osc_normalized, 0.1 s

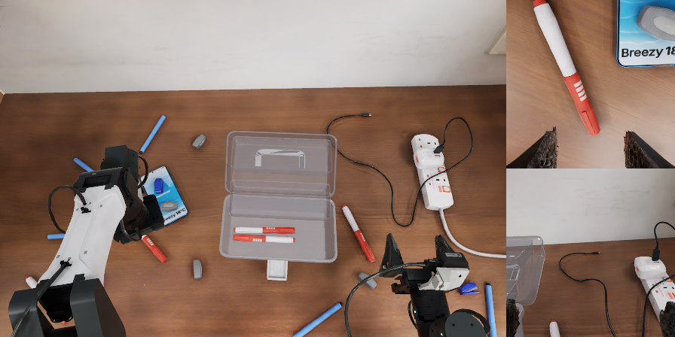R 245 -250 190, 100 -1 -6, -1 -100 -6, 91. L 302 298 93, 1 3 -100, 41 -91 -2, 42. Camera 58 47 878, 45 1 -89, 0 -100 -2

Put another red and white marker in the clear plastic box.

[0.000, 0.000, 0.000, 0.000, 0.000, 0.000, -1.00, 0.001, 0.035, -0.104, -0.002, 0.009, 0.065, 0.02]
